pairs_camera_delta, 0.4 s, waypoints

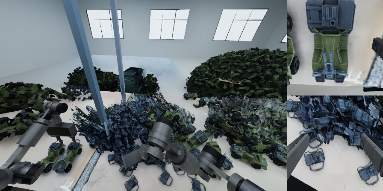R -26 293 507, -17 49 86, 91 -26 33, 56. L -520 331 676, -2 88 47, 100 4 -4, 92. Base. Camera 787, 1 -85 -53

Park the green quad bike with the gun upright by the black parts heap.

done
